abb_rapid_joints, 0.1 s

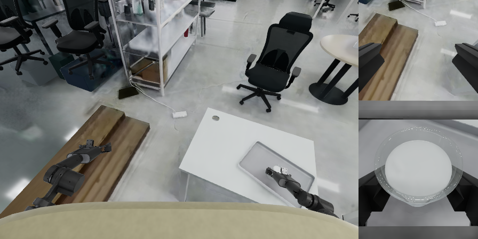R joints -90 65 89 -48 41 7 -10, 560 -588 65, 67 -22 -71, -31 -95 0, 53. L joints -81 -91 106 -100 18 44 -22, 610 390 251, 76 -3 -65, -1 -100 3, 78. Torso joints 433. Base. Camera 116 0 1014, 66 -2 -75, 0 -100 2
T_ROB_R: MoveAbsJ [-90.2,65.2,88.6,-48.2,41.4,7.3,-10.2], vmax, fine, tool0;
T_ROB_R: g_MoveTo 52.7;
T_ROB_L: MoveAbsJ [-80.8,-90.8,105.8,-99.9,18.0,43.5,-21.9], vmax, fine, tool0;
T_ROB_L: g_MoveTo 77.6;
Set_torso [433.0];
Set_base [0.0,0.0,0.0];

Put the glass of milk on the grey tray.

T_ROB_R: MoveAbsJ [-89.3,64.9,87.0,-46.5,42.2,6.1,-9.9], vmax, fine, tool0;
T_ROB_R: g_MoveTo 11.2;
